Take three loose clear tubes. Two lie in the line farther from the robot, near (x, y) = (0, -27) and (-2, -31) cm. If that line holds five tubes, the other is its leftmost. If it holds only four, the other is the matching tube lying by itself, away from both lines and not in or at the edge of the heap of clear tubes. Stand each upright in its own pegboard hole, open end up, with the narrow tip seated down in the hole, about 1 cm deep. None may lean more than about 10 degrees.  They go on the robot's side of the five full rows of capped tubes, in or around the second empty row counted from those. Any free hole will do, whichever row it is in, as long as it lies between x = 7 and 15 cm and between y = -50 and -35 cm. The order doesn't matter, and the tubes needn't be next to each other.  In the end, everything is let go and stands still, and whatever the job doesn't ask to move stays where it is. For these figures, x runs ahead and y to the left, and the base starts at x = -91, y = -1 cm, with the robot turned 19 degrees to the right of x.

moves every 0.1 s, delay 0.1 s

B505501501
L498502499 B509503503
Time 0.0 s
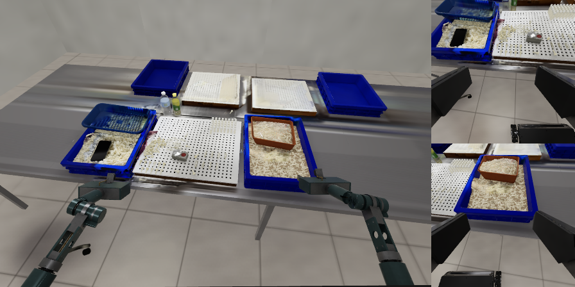C547 R603688375498567574600501501080e608644235 L399691371499568574600503498080e393644232 E500547

L499502499 B514504504
B517505505
L499502500 B519506506
L499502500 B519506506
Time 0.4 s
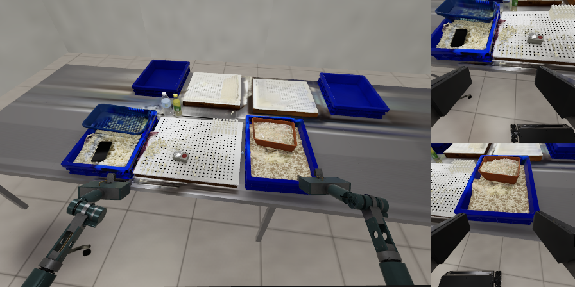C546 R603688379497567574600501503080e611645239 L400692373498568574600503500080e396645234 E500547

B519506506
B519506506
B519506506
B519506506
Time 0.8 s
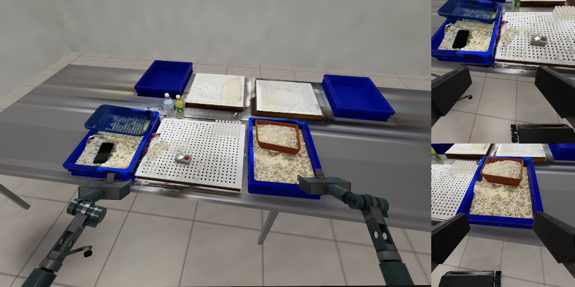C547 R603687375498567574600501501080e609643235 L400690371499568574600503499080e394643232 E500547

B519506506
B519507506
B518507506
B518507506
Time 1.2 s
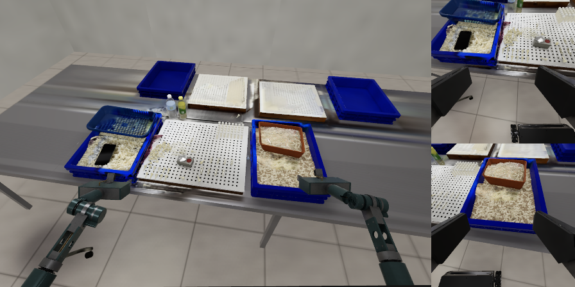C547 R602688379498567574600501502080e609645239 L399691374498568574600503499080e394645234 E500547

B519506506
B519506506
B519506506
B519506506
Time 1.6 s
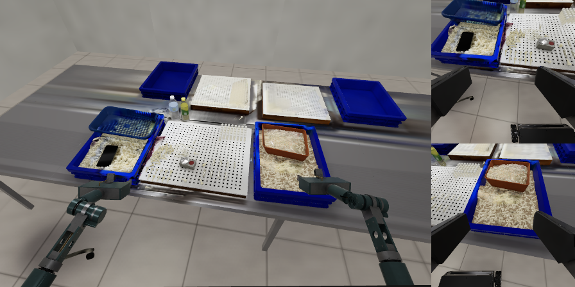C546 R596687381498567574600501502080e603644241 L393690376498568574600503499080e388644236 E500547

B519506506
B519506506
B519506506
B519506506
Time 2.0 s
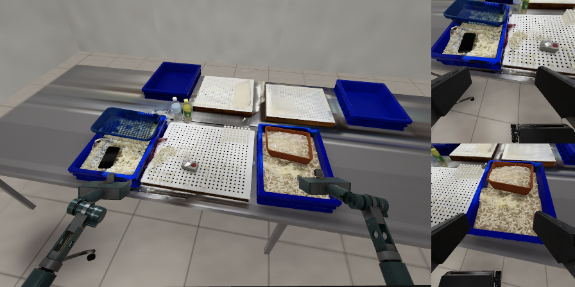C547 R599685375499567574600501501080e604641235 L395688372499568574600503498080e388641233 E500547

B519506507
B519506507
B519506506
B519506506
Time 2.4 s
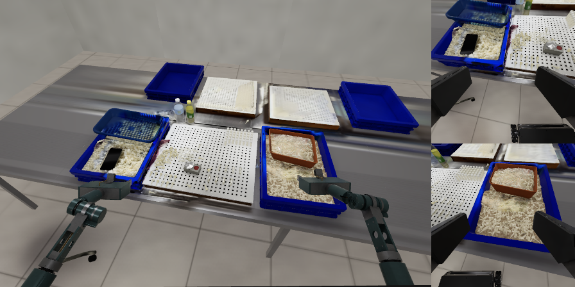C546 R599682381497567574600501503080e607639241 L396685375498568574600503500080e392639235 E500547

B518506506
B518506506
B518506506
B519506506
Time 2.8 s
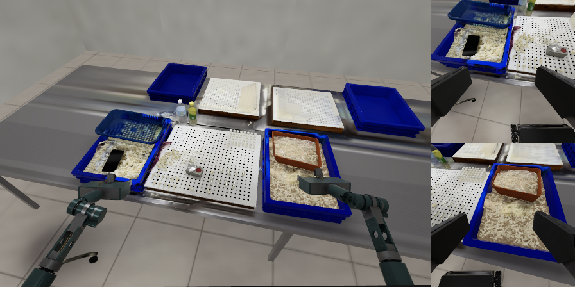C546 R600687383499567574600501501080e605643243 L396690380499568574600503498080e390643241 E500547

B519507506
B519507506
B519507506
B519506507
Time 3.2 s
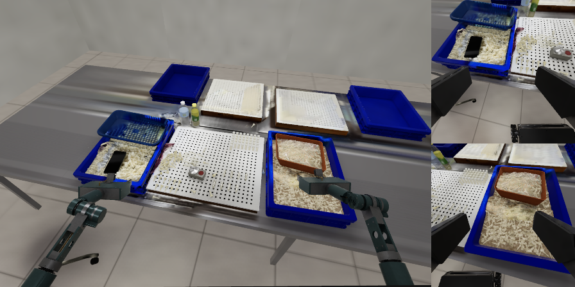C546 R603687377498567574600501501080e608644237 L399691373499568574600503498080e393644234 E500547

B519506507
B519506506
B519506506
B519506506
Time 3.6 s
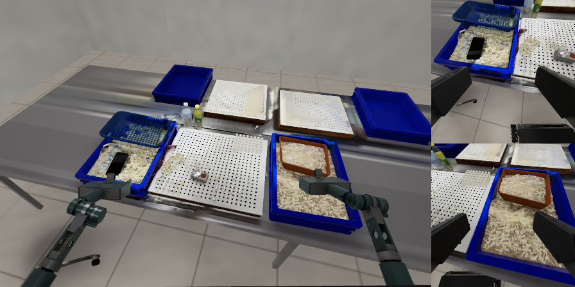C546 R603688375498567574600501502080e610645235 L399691369498568574600503499080e395645230 E500547

B519506506
B519506506
B519506506
B519506506
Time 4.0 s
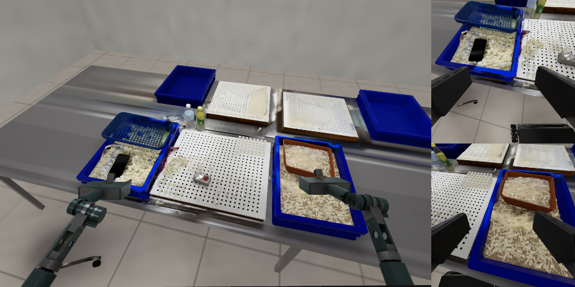C547 R603688373498567574600501502080e610645233 L399692367498568574600503500080e395645227 E500547

B519506506
B519506506
B519506506
B519506507
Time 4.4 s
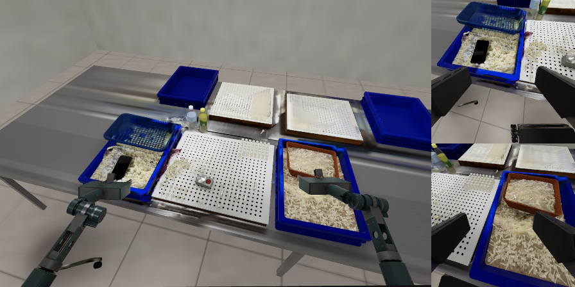C546 R602687379498567574600501501080e608644239 L398690376499568574600503498080e392644236 E500547

B519506506
B519506506
B519506506
B518506506
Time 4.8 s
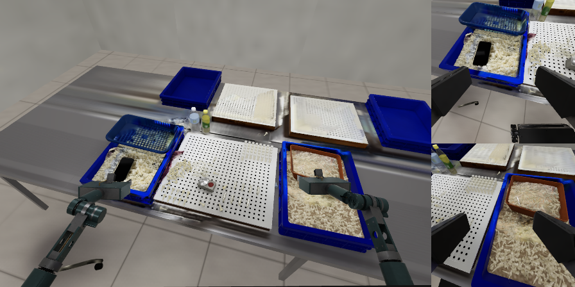C547 R597695374498567574600501502080e604652234 L393698368498568574600503499080e389652229 E500547

B518506506
B518506506
B519506506
B519506506
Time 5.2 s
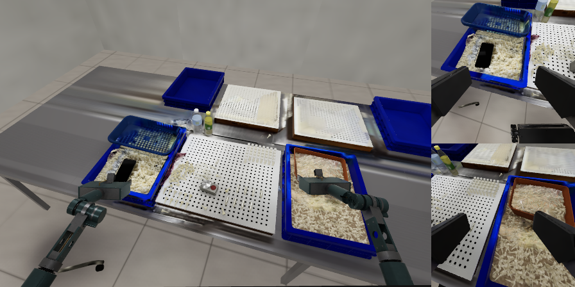C547 R603691378498567574600501502080e610647238 L399694372498568574600503499080e395647233 E500547

B519506506
B519506507
B519506507
B519506506
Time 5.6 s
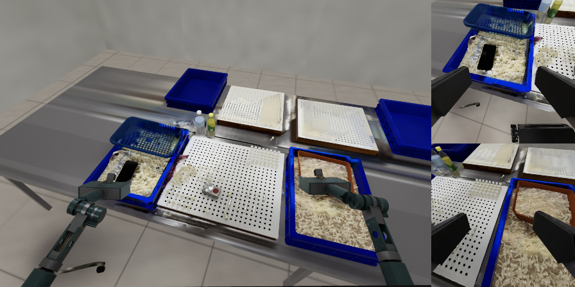C546 R603688378498567574600501501080e608644238 L399691374499568574600503498080e393645235 E500547

B519506506
B519506506
B519506506
B519506506
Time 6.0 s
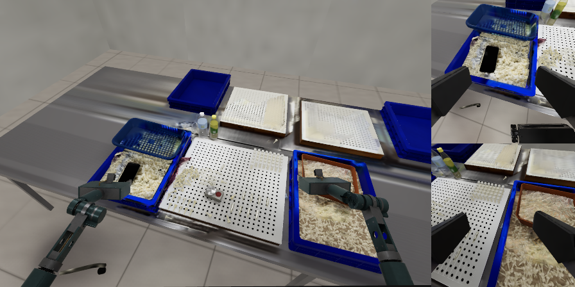C547 R605685378498567574600501501080e610641237 L401688374499568574600503499080e395641234 E500547

B519506506
B519506506
B519506506
B519506506
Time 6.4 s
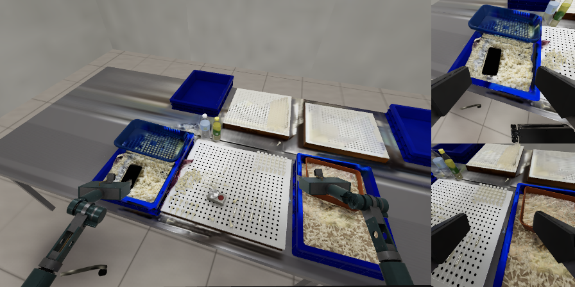C546 R605682381498567574600501501080e611639241 L402686376499568574600503499080e396639237 E500547

B519506507
B519506506
B519506506
B519506506
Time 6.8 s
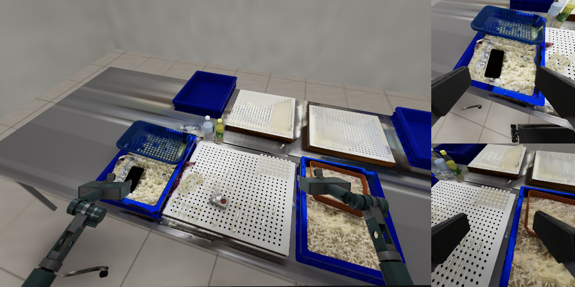C546 R601686378499567574600501500080e606642237 L398689376500568574600503497080e390642237 E500547

B519506506
B519506506
B519506506
B519506506
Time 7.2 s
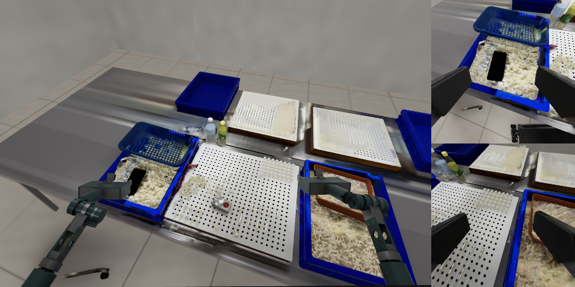C546 R601686379498567574600501502080e607643239 L397690374498568574600503499080e392643235 E500547

B519506506
B519506506
B519506507
B519506507
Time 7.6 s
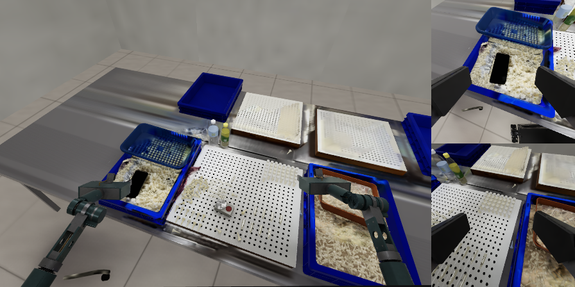C546 R604685379499567574600501501080e609641239 L400688376499568574600503498080e394642237 E500547

B519506506
B519506506
B519506506
B519506506
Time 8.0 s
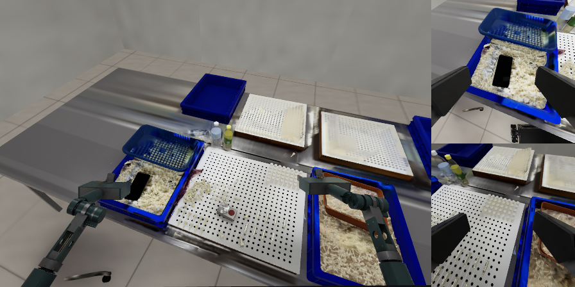C546 R603686379498567574600501502080e609642239 L399689374498568574600503499080e394642235 E500547

B519505506
B519505506
B519506506
B519506506
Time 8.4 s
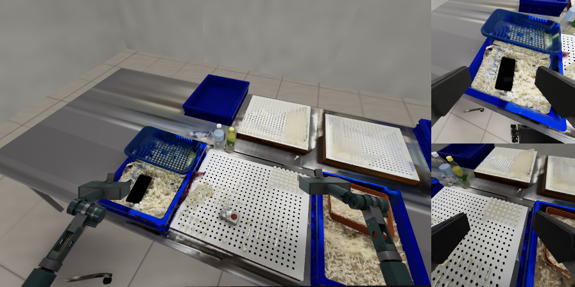C547 R600689378498567574600501502080e607645238 L396692373498568574600503499080e391645233 E500547

B519506506
B519506506
B519506506
B519506506
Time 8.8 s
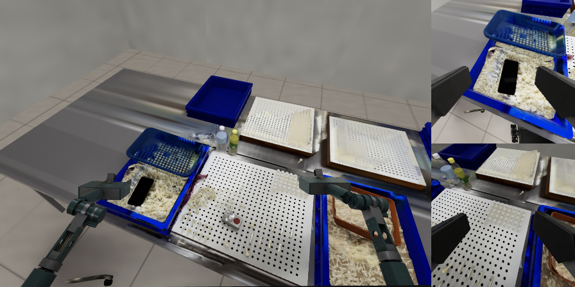C547 R603690379498567574600501501080e608646239 L399693375499568574600503499080e393646236 E500547

B519506506
B519506507
B519506506
B519506506
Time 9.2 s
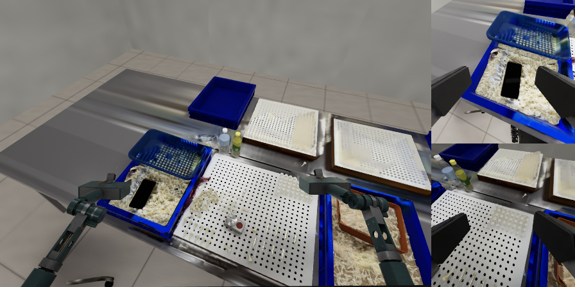C546 R601687374498567574600501502080e608644234 L397691368498568574600503499080e393644229 E500547

B519506506
B519505506
B519505507
B519505506
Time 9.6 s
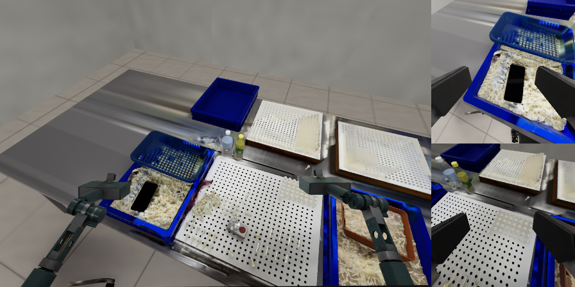C546 R596683380498567574600501501080e602640240 L392686376499568574600503499080e387640237 E500547

B519506506
B519506506
B519506506
B519506506
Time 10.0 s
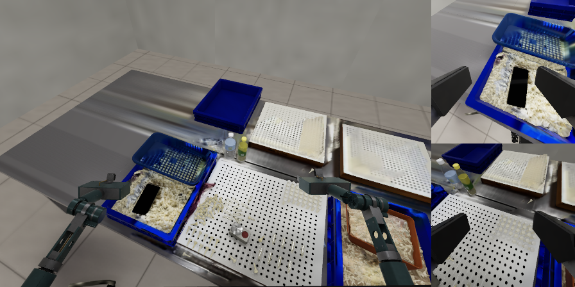C546 R601687378498567574600501501080e607644238 L397690374499568574600503499080e391644234 E500547

B519506506
B519506507
B519506506
B519506506
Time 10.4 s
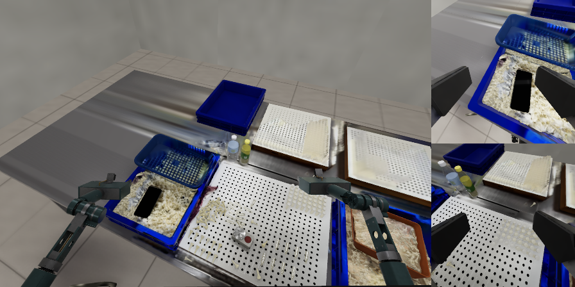C546 R601686382498567574600501501080e606643242 L397689379499568574600503498080e391643240 E500547

B519506506
B519506506
B519505506
B519505506
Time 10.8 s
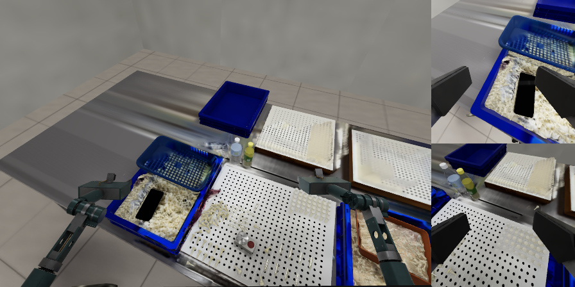C546 R598685382498567574600501502080e604641242 L394688377498568574600503499080e389641238 E500547

B519505507
B519506506
B519506506
B519506506
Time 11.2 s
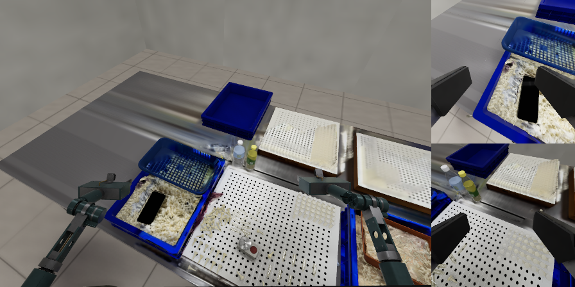C546 R599689379498567574600501502080e606645239 L396692374498568574600503499080e390645235 E500547

B519506506
B519506507
B519506506
B519506506
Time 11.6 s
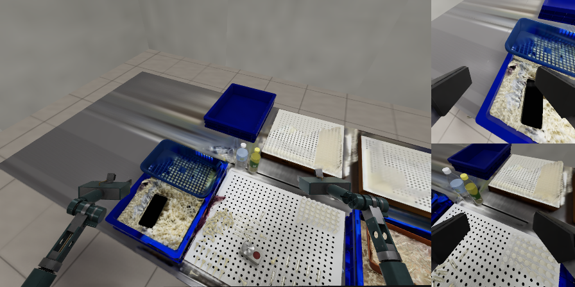C546 R597688378498567574600501502080e604645238 L394691373498568574600503499080e389645233 E500547

B519505506
B519505506
B519505506
B519506507
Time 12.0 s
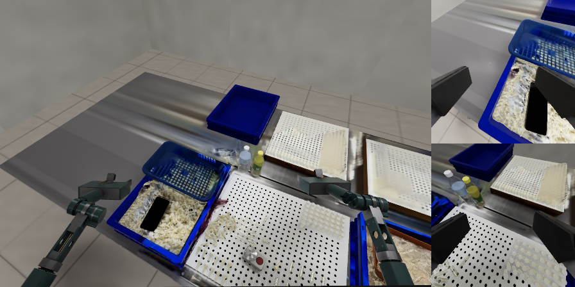C547 R605685378498567574600501501080e610642238 L401689374499568574600503499080e395642235 E500547

B519506506
B519506506
B519506506
B519506506
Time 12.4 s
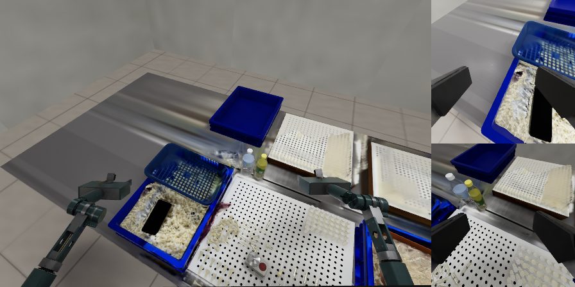C547 R600687377499567574600501501080e606644237 L397691374499568574600503498080e390644235 E500547

B519506507
B519505507
B514504504
B509502503
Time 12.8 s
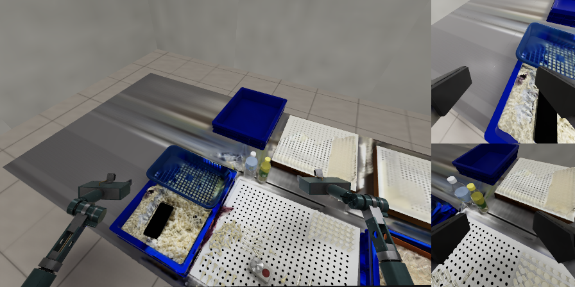C546 R600686377499567574600501501080e605643237 L397690375499568574600503498080e390643235 E500547

B505501502
hold
hold
hold
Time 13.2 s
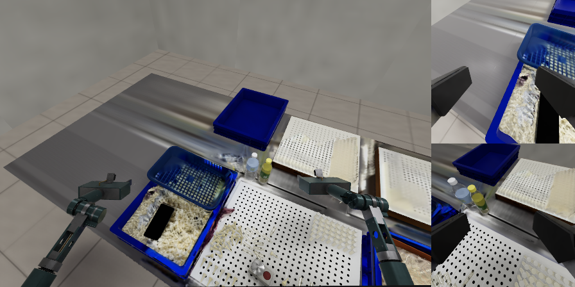C547 R601689375498567574600501501080e607645235 L397692371499568574600503499080e391645232 E500547

hold
R496504497498500502500e502500500
R485518488493500507500e509499501
R472534474486499512500e518497502
R466548457478500514500e525495503
R467557438471502515500e530493504
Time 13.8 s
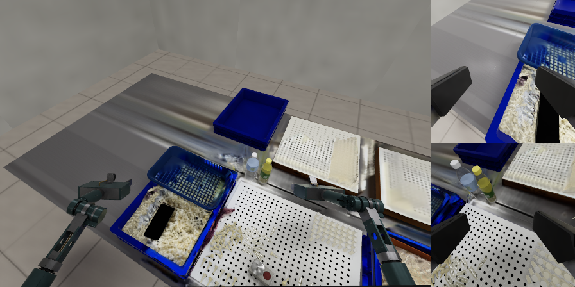C547 R592700366488578562599515500080e612644235 L397692371499568574600503499080e391645232 E500547

R473557421466504514500e534490504
R485554407462506510500e537488505
R500546398460508505500e538486505
R514534396461510500500e535485504
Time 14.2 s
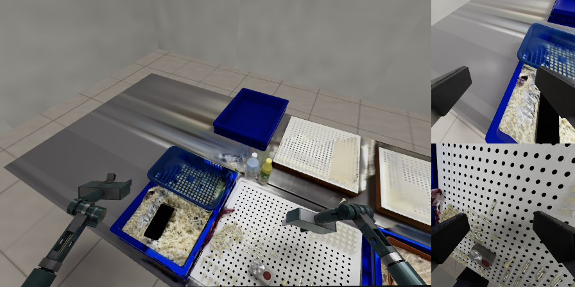C547 R582724329474596515593528478080e626640237 L397692371499568574600503499080e391645232 E500547

R522521404465510496500e532485503
R527511419470508494500e526486504
R524503439477506494500e519489504
R516500465487504495500e511493502
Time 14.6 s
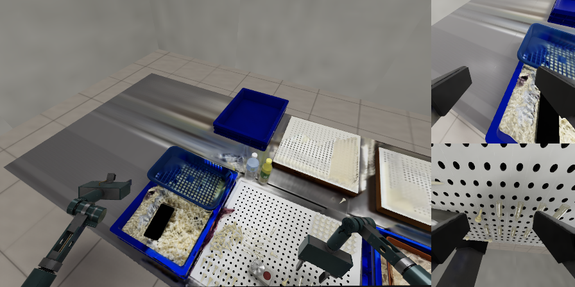C547 R591733290478593469589506455080e638635239 L397692371499568574600503499080e391645232 E500547

R507500487495501498500e505497501
R502500498
hold
hold
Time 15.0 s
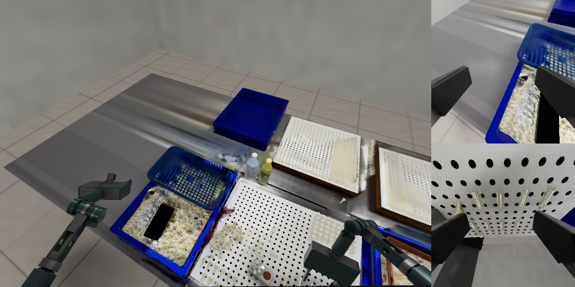C547 R594733284481591463588500453080e641633240 L397692371499568574600503499080e391645232 E500547

hold
R499506500500500500460
R499512500500500500460
R498508499500500501468
R498508499500500501482
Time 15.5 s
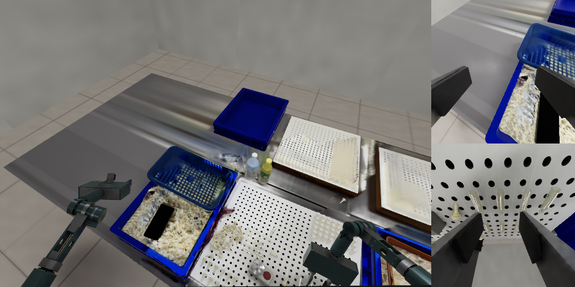C547 R594735284480591462588500453038e640634240 L397692371499568574600503499080e391645232 E500547

R499512499500500500494
R499508500
R499509500
R498512500
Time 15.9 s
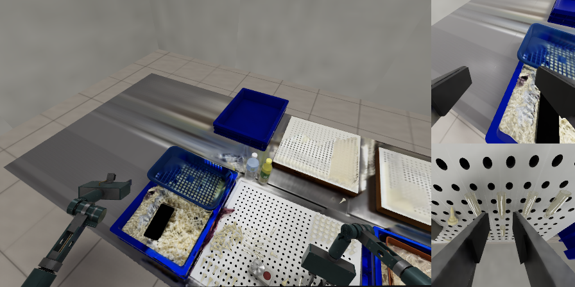C547 R594740284480590462588500453028e638635240 L397692371499568574600503499080e391645232 E500547

R498508499
R499508499
R500511500
R499509500
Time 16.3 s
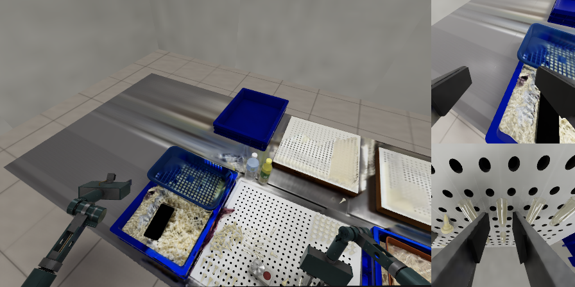C547 R593744283480590462588500453028e636636241 L397692371499568574600503499080e391645232 E500547

R499507500
R500504500500499500481
R500501500500499500481
R500500500500500500494
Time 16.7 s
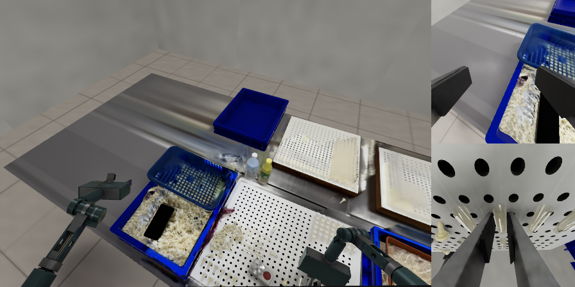C547 R593746283480590462589500453013e634636242 L397692371499568574600503499080e391645232 E500547

hold
hold
hold
R500492500504500497506
R500485501508501495500
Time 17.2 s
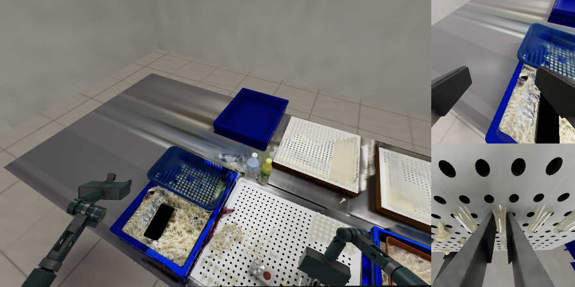C547 R593746284481591464588500453011e635636241 L397692371499568574600503499080e391645232 E500547

R501483500512501492500
R502483499515501490500
R502485500516501490500
R503488501515502490500
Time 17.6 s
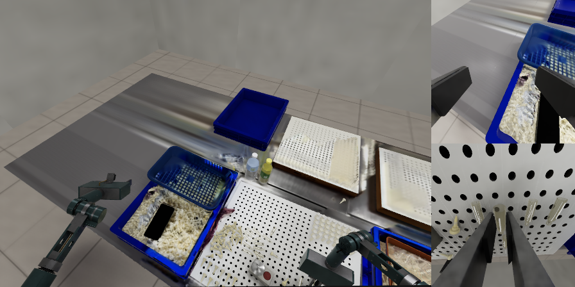C547 R594739285493598483587498451011e641633231 L397692371499568574600504499080e391645232 E500547

R505492500514501490500
R505494502515501490500
R505495502515502490500
R503495502515502491500
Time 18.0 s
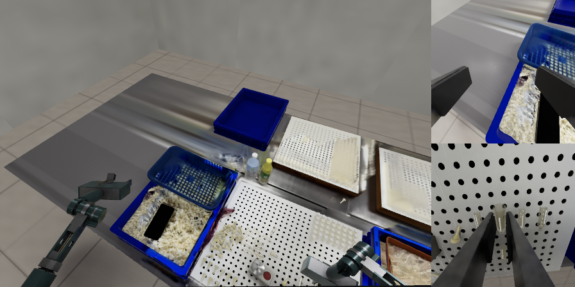C547 R597735287509599507585496448011e642631222 L397692371499568574600504499080e391645232 E500547

R503495502515501491500
R504495501515502490500
R504495501515502490500
R503495502515501490500
